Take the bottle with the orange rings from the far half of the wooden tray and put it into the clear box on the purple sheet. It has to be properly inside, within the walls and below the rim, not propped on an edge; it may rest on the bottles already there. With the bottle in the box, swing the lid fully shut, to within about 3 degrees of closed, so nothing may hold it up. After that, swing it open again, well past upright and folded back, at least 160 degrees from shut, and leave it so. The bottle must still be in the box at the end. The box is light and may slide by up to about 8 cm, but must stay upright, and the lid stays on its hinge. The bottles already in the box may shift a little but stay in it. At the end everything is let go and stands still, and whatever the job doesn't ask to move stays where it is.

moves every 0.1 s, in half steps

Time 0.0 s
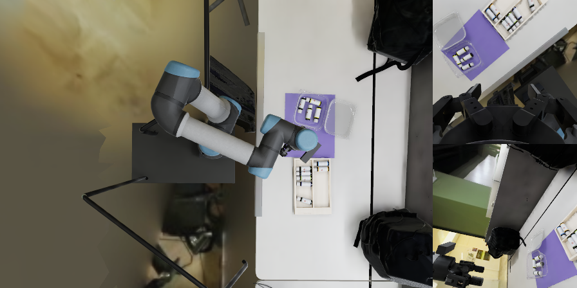C588 R570904265497600502434500425085

R509504496500498500500
R534518484500492500500
R568538465500484500500
R600562447500474498500
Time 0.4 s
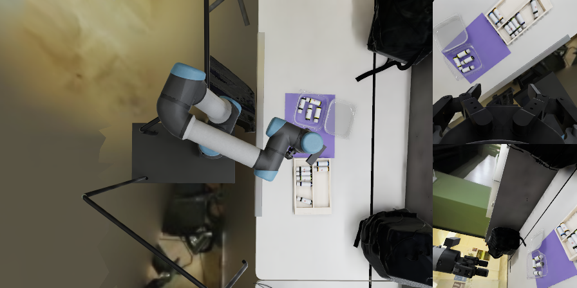C588 R578908261498600501439500421085

R624588433500468498500
R637616426500462498500
R641642420500458500500
R637662419500456500500
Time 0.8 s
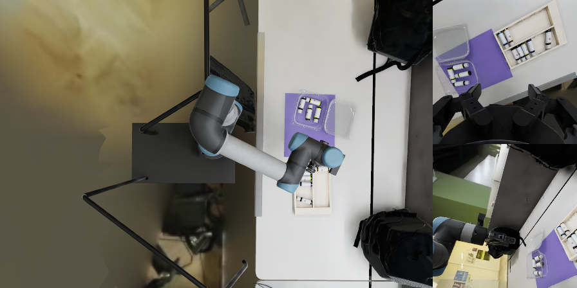C588 R603929248499600501460500408085

R624678423500456500500
R606688430500456498500
R584688439498458498500
R563676451498462500500
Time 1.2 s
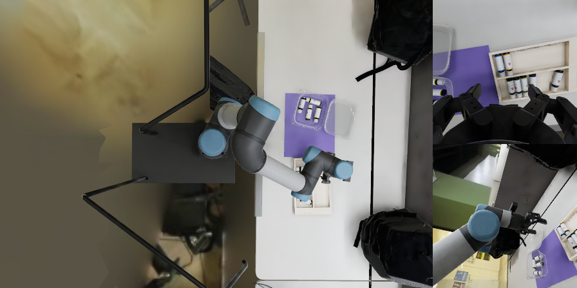C588 R622962236500600500486500401085

R544654464500470500500
R527622475500476500500
R513578484500486500500
R504536493500494502500
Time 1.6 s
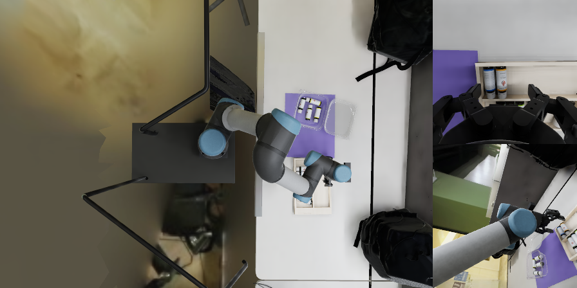C588 R627982232500600500500500400085

R498510498
hold
hold
hold
hold
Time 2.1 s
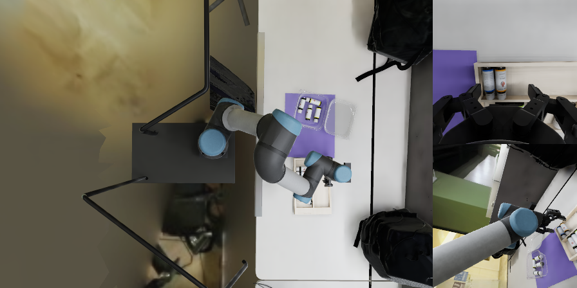C588 R627982231500600500500500400085

R498508502500496500460
R497514504500494500460
R497518505500492500460
R497516505500494500464
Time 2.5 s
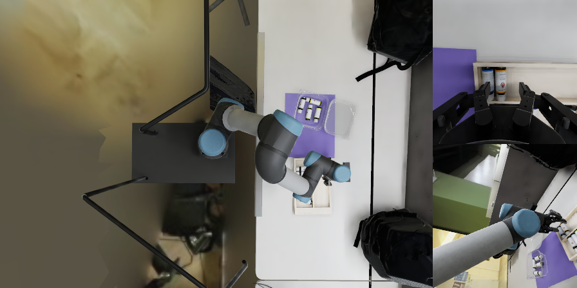C588 R627984232500600500502500400053

R497516505500494500479
R497516505500498500490
R499514504
R499512504
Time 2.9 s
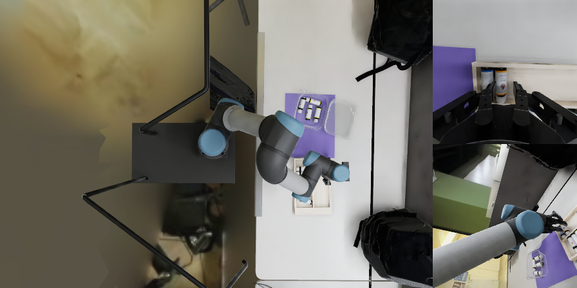C588 R627986232500600500504500400032

R499512504
R499510504
R498510502
R498508502
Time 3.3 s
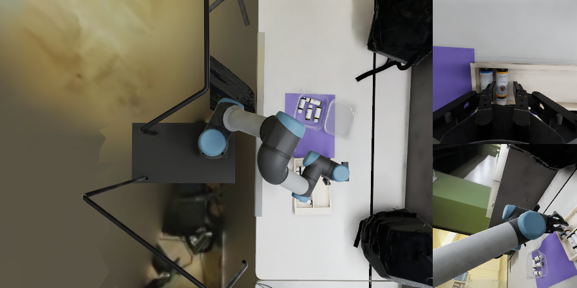C588 R627988232500600500504500400032

R498508500
R500508500
R500508500
R500506500
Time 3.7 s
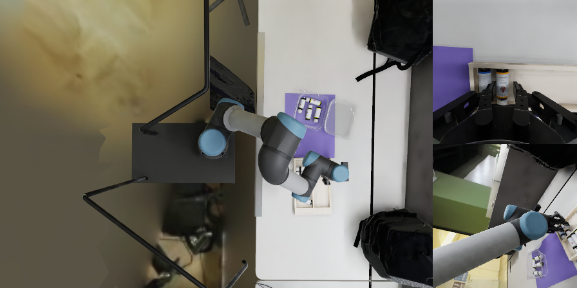C588 R627989231500600500504500400032

R498506500
R498506498
R498506498
R500506498
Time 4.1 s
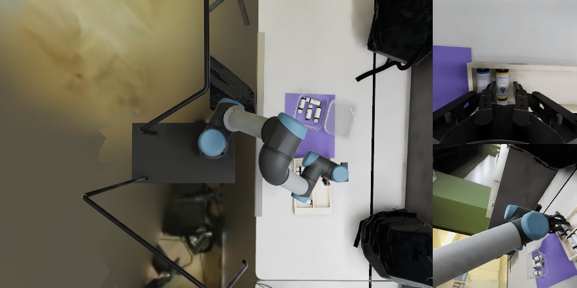C588 R627990231500600500504500400032

R500506498
R500506498
R500506498
hold
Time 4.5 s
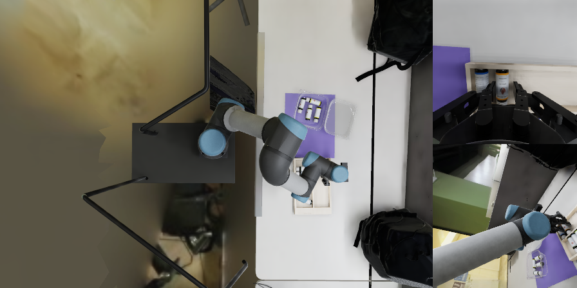C588 R627991231500600500504500400032

hold
hold
hold
R500498500500500500468
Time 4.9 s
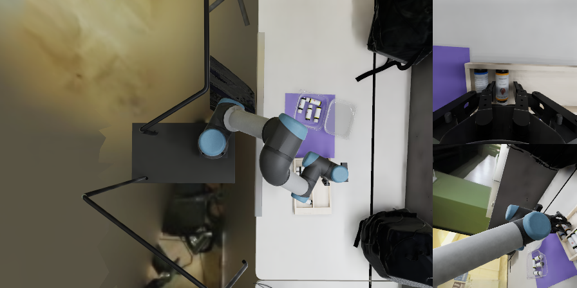C588 R627991231500600500504500400031

R500496500500500500468
R500494500500500500470
R500492500500500500478
R500478498500500500478
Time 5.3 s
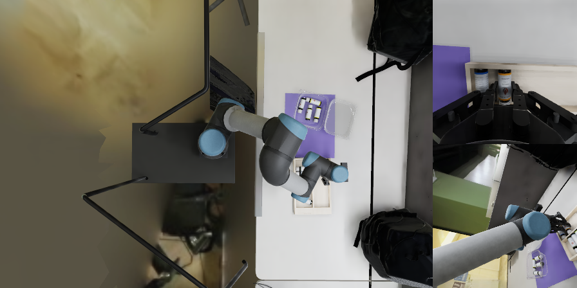C588 R626991231500600500504500400022

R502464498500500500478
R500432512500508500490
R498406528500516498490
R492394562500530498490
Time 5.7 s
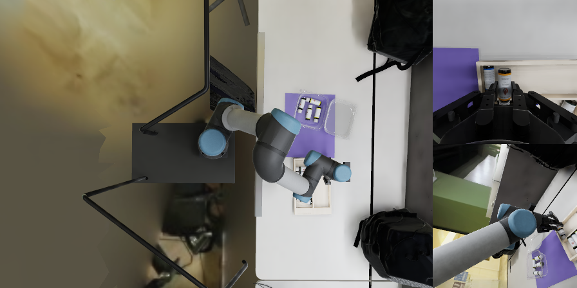C588 R626979234499600500498500400022

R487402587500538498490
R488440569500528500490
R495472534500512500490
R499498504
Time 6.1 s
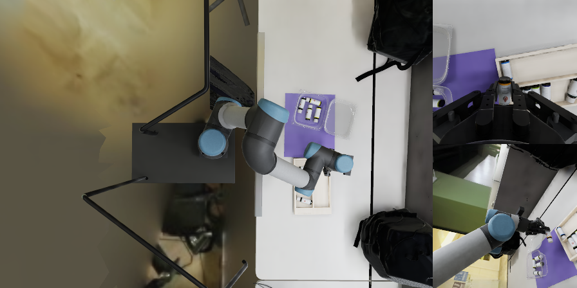C588 R625970243500600500483500401022

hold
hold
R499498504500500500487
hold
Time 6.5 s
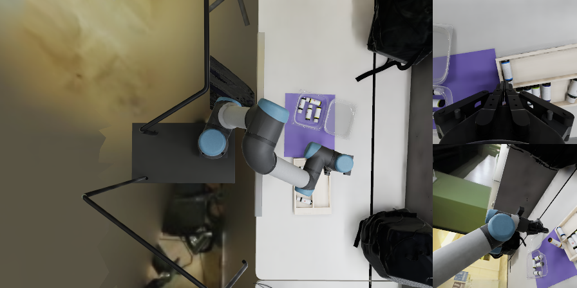C588 R625969243500600500483500401001

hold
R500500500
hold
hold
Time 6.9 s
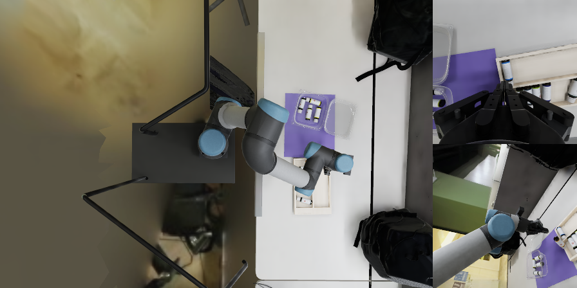C588 R625969243500600500483500401001

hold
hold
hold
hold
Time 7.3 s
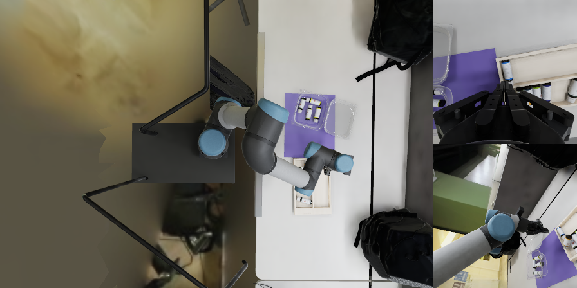C588 R625969243500600500483500401001

hold
hold
R494502499495516497540
R486506497491532492540
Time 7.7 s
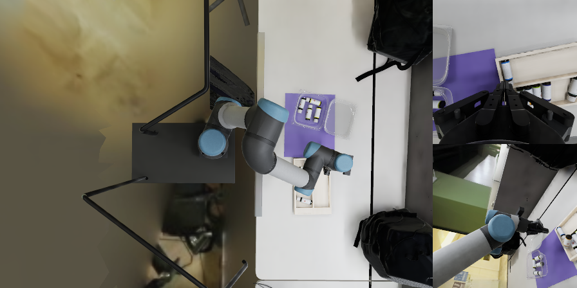C588 R624970243501600499478499402008

R480508496488544489540
R480508496488544489535
R482506496488544489523
R482506496488542489511
